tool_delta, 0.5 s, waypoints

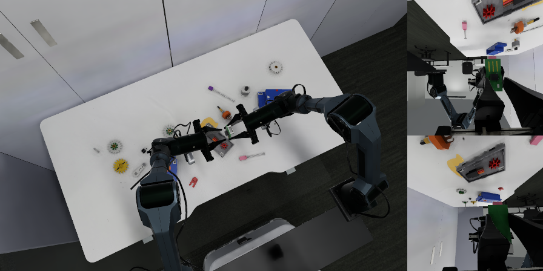R 120 1064 303, -77 57 -28, 37 4 -93, 39. L 83 1040 283, 86 40 31, -34 -1 94, 31. Camera 1229, 2 96 27, 100 -2 0

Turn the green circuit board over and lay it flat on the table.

R500500500500500500484 L502503516499500500498
